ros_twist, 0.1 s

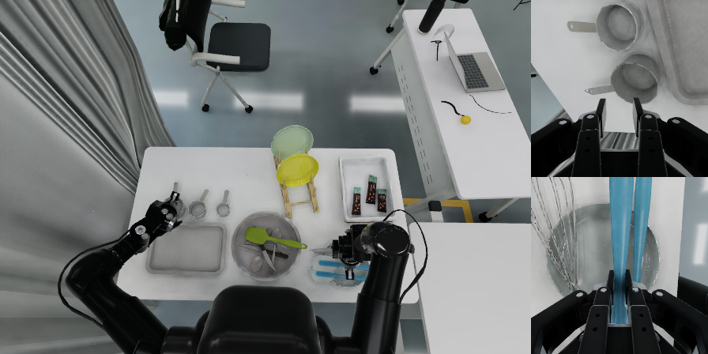R 262 -300 88, -8 -17 -98, -100 5 7, 14. L 443 358 166, 45 14 -88, -85 37 -37, 30. Camera 75 -9 1268, 41 2 -91, 4 -100 -1

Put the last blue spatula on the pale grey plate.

right_twist: {linear: {x: -0.010, y: -0.013, z: -0.081}, angular: {x: 0.00, y: 0.00, z: 0.00}}
right_gripper: {position: 0.000}
left_twist: {linear: {x: 0.000, y: 0.000, z: 0.000}, angular: {x: 0.00, y: 0.00, z: 0.00}}
left_gripper: {position: 0.030}
